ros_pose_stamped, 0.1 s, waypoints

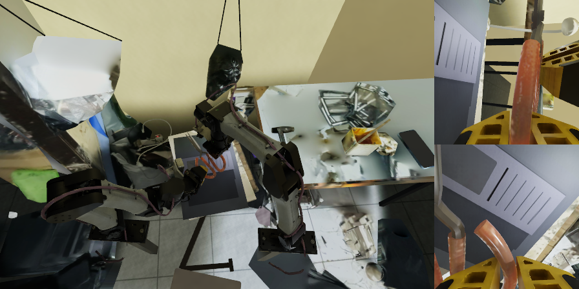R 278 -40 132, 1 1 -100, 76 -65 0, 12. L 207 6 115, 76 -60 -26, 17 -21 96, 10. Camera -159 -50 947, 50 2 -86, 6 -100 1
right_pose: {position: {x: 0.2776, y: -0.0397, z: 0.1317}, orientation: {x: -0.908, y: -0.419, z: -0.005, w: 0.004}}
right_gripper: {position: 0.0123}
left_pose: {position: {x: 0.2073, y: 0.0065, z: 0.1146}, orientation: {x: 0.724, y: 0.325, z: 0.281, w: 0.539}}
left_gripper: {position: 0.0099}

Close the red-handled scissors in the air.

right_pose: {position: {x: 0.2735, y: -0.0449, z: 0.1300}, orientation: {x: -0.904, y: -0.427, z: 0.009, w: -0.004}}
right_gripper: {position: 0.0000}
left_pose: {position: {x: 0.2222, y: 0.0000, z: 0.1167}, orientation: {x: 0.707, y: 0.358, z: 0.321, w: 0.518}}
left_gripper: {position: 0.0062}
